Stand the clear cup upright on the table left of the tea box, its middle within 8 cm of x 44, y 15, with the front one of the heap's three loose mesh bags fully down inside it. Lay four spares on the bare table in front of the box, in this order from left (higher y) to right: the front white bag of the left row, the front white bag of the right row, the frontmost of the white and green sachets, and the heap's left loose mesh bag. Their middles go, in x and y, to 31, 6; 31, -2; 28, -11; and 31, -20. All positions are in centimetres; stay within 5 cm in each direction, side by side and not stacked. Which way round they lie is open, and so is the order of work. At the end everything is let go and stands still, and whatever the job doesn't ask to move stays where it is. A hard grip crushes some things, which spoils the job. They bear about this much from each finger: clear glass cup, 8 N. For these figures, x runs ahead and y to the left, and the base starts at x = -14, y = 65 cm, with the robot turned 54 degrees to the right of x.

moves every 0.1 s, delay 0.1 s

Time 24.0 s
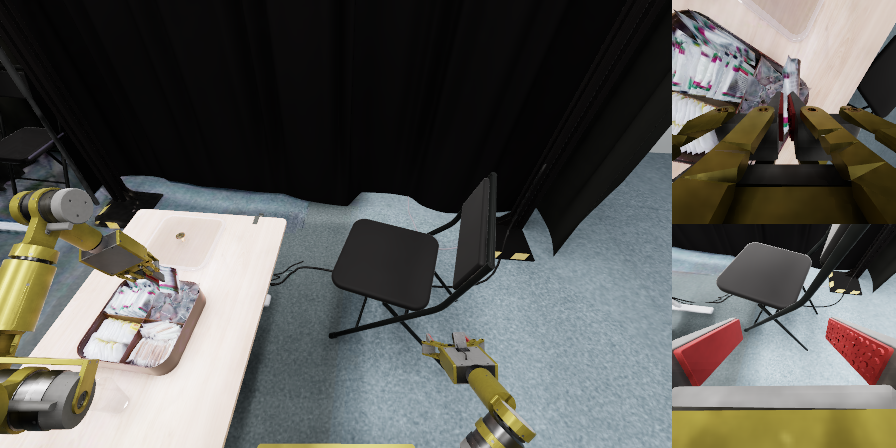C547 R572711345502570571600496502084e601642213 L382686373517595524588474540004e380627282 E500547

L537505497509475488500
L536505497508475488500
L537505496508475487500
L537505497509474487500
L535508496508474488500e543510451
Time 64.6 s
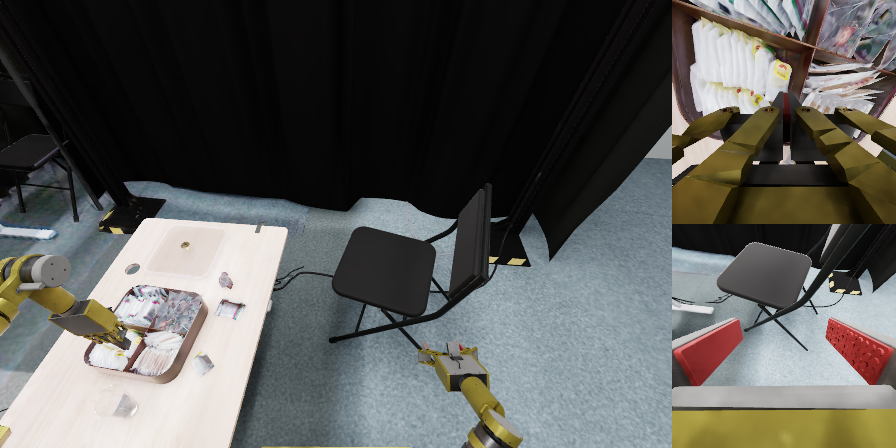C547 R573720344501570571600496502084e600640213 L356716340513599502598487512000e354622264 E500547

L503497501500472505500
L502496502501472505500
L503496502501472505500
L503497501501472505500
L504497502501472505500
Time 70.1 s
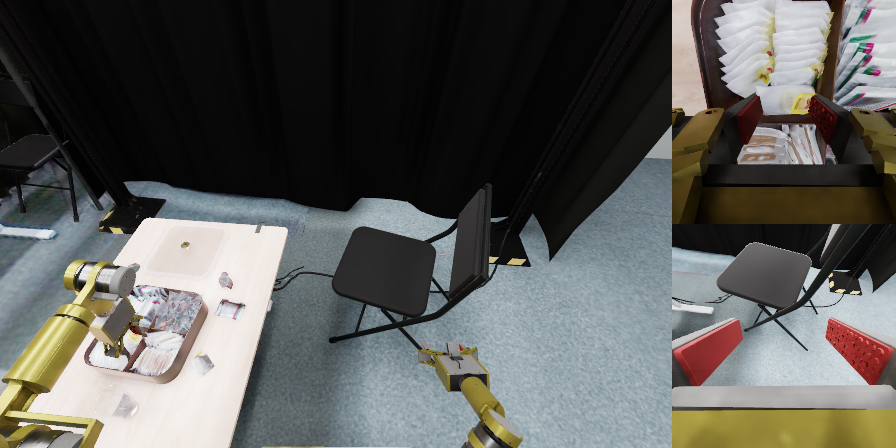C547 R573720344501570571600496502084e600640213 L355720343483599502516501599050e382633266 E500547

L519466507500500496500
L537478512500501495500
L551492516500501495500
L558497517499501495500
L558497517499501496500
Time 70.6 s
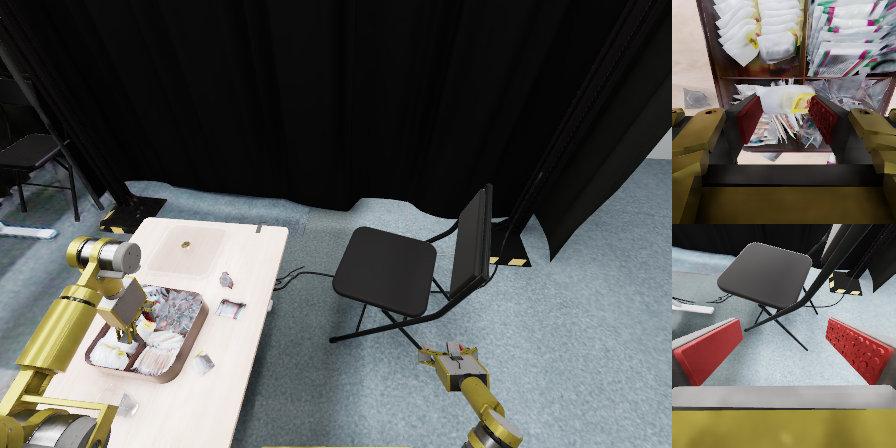C547 R573720344501570571600496502084e600640213 L372709347491600501516500599050e387632272 E500547

L556497516500500496500
L555497515500500496500
L546504513499501496500
L538511511499501496500
L524520507
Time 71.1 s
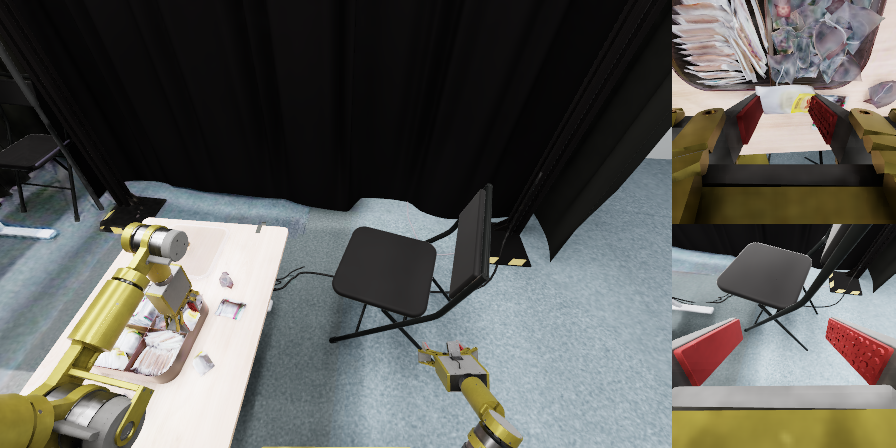C547 R573720344502570571600496502084e600640213 L399710355498600500517500599050e399629280 E500547

L514527504
L506530500e493499501
L502531499e490499501
L498529499
L500525499
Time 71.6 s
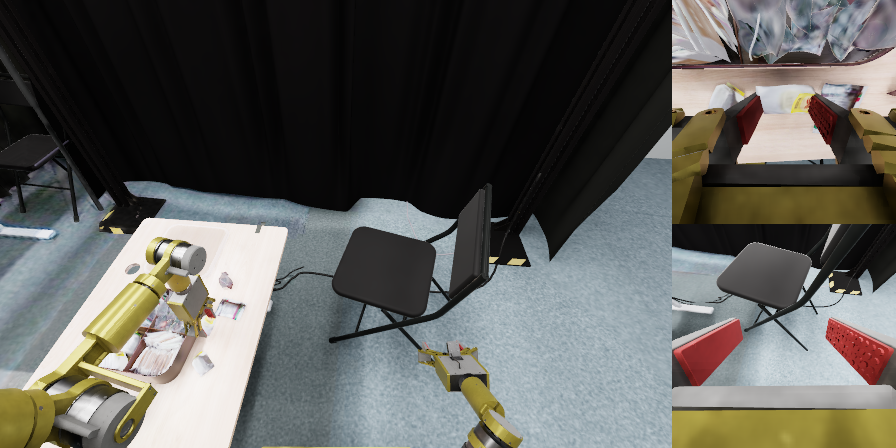C547 R573720344501570571600496502084e600640213 L405725357500600500517500599050e399627282 E500547

L499516499
L499510499
L500504500
hold
hold
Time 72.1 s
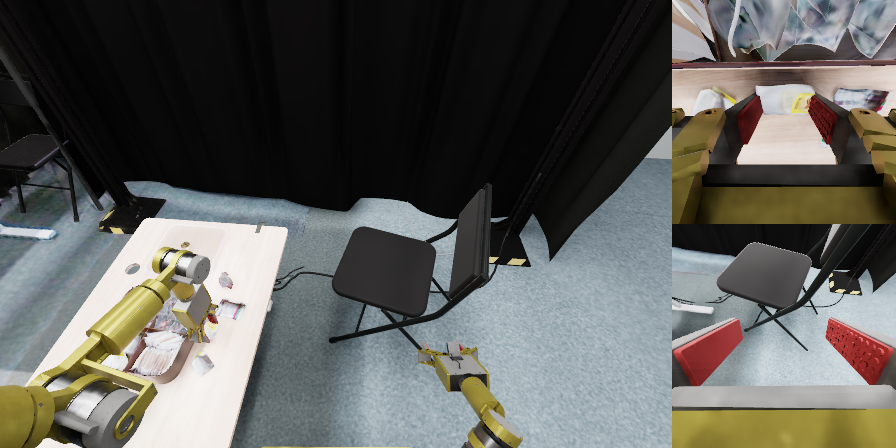C547 R573720344501570571600496502084e600640213 L404731356499600500517500599050e399627283 E500547

hold
L500500501500500500514
L500500500500500500512
L500500500500500500509
hold
hold
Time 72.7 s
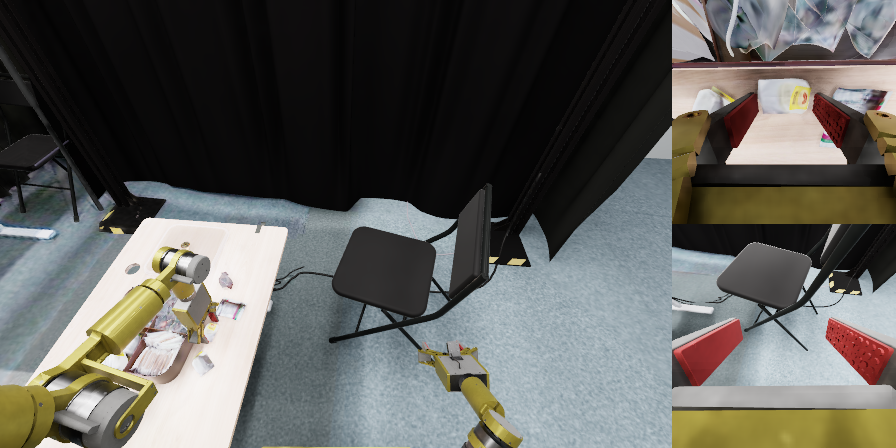C547 R573720344501570571600496502084e600640213 L404731357499600500517500599061e399626283 E500547

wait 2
L500493500
L500487500
L502479500
L504473499
L509467499
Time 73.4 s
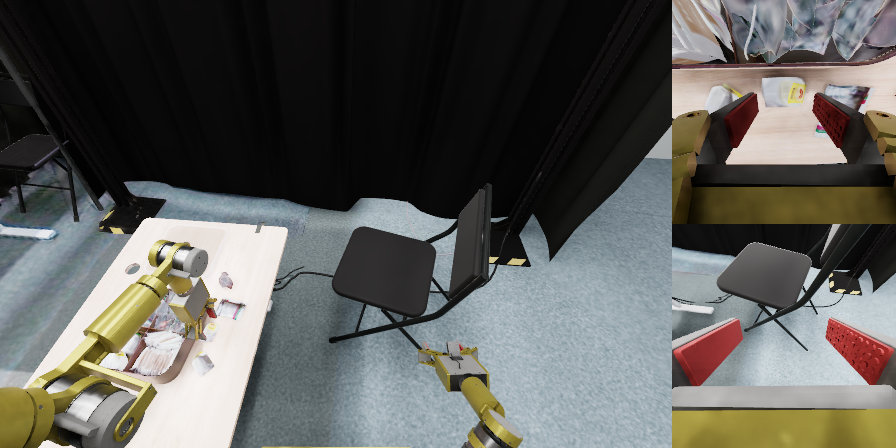C547 R573720344501570571600496502084e600640213 L405724357499600500517500599061e399627282 E500547

L513463499
L514465499e498500500
L513468499e496499501
L509474499
L508479500
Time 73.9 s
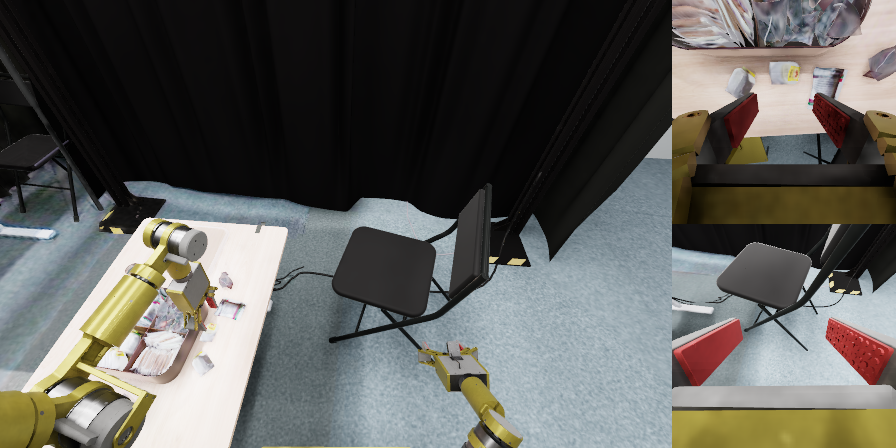C547 R573720344501570571600496502084e600640213 L411707355499600500517500599061e400628282 E500547

L506485500
L504490500
L502496500e493499501
Le492499501
hold
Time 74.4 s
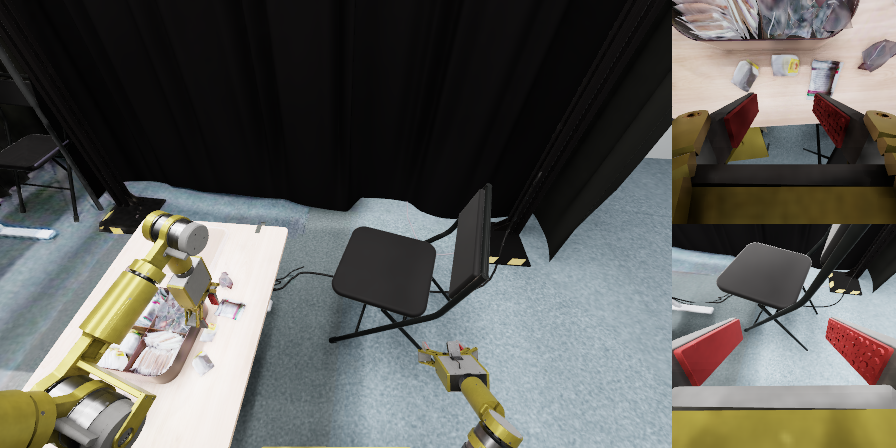C547 R573720344501570571600496502084e600640213 L413702355500600499517501599061e401627282 E500547

hold
hold
hold
hold
hold
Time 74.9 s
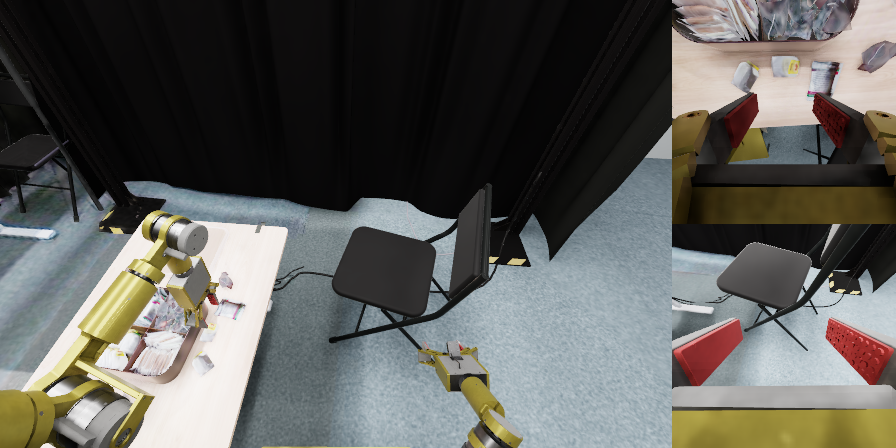C547 R573720344501570571600496502084e600640213 L413702355499600499517501599061e400627282 E500547

hold
hold
hold
hold
hold
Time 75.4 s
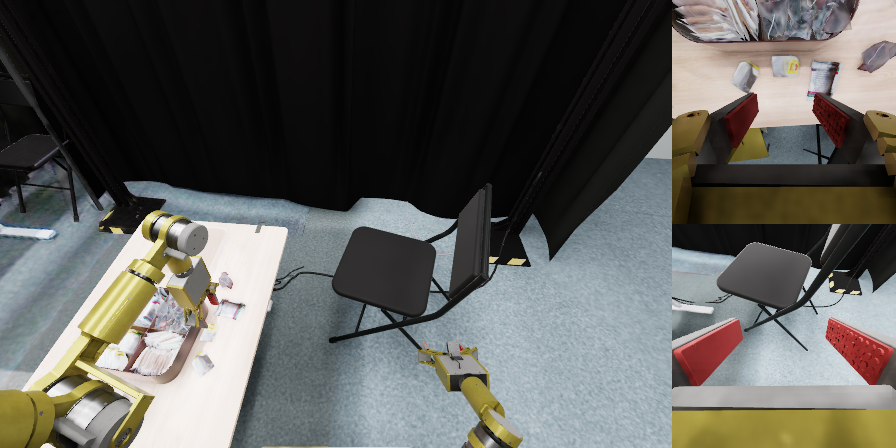C547 R573720344501570571600496502084e600640213 L413702355499600499517501599061e400627282 E500547

hold
hold
hold
hold
hold
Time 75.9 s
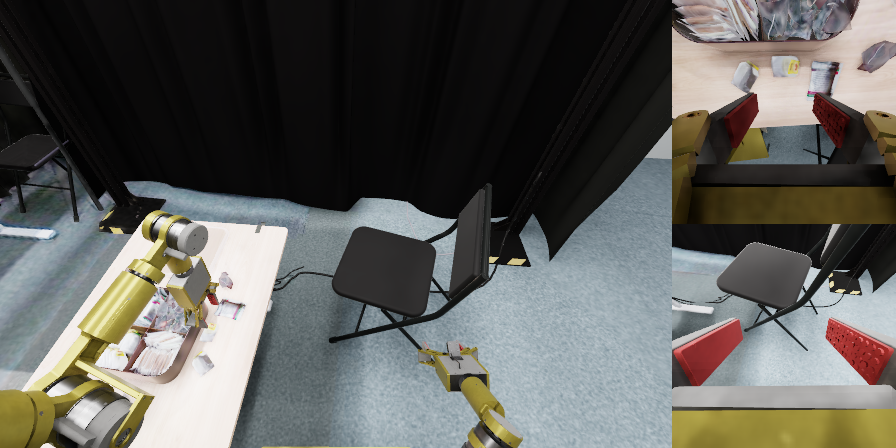C547 R573720344501570571600496502084e600640213 L413702355499600500517501599061e400627282 E500547

done
